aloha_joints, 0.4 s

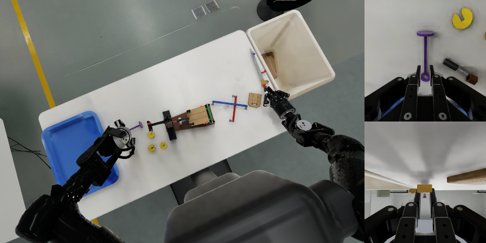R joints 7 -28 15 32 95 37 -14, 346 -450 27, 87 -2 -50, 2 100 0, 15. L joints -59 30 9 -77 -29 41 20, 375 277 62, 24 5 -97, -96 -10 -24, 19. Camera 235 51 926, 11 -4 -99, -33 -94 0
[-1.037, 0.522, 0.162, -1.346, -0.509, 0.707, 0.354, 0.22, 0.126, -0.485, 0.267, 0.554, 1.656, 0.653, -0.248, 0.17]

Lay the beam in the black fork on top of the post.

[-1.037, 0.522, 0.162, -1.346, -0.509, 0.707, 0.354, 0.22, 0.117, -0.727, 0.223, 0.964, 1.589, 0.661, -0.026, 0.00]
